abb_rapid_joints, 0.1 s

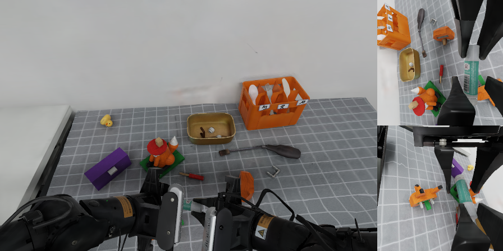R joints 75 81 -29 44 -22 -75, 164 35 189, 47 71 -52, 83 -14 54, 18. L joints -45 61 -27 -15 19 71, 176 84 181, 39 -53 -75, -83 14 -53, 40. Camera 11 42 616, 66 2 -75, -1 -100 -3
T_ROB_R: MoveAbsJ [75.0,81.2,-29.3,43.6,-21.9,-75.4], vmax, fine, tool0;
T_ROB_R: g_MoveTo 18.4;
T_ROB_L: MoveAbsJ [-44.5,60.7,-27.0,-15.4,19.0,71.3], vmax, fine, tool0;
T_ROB_L: g_MoveTo 40.1;

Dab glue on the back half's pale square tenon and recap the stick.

T_ROB_R: g_MoveTo 0.0;
T_ROB_L: MoveAbsJ [-44.5,60.7,-26.5,-15.1,17.8,71.1], vmax, fine, tool0;
T_ROB_L: g_MoveTo 34.9;
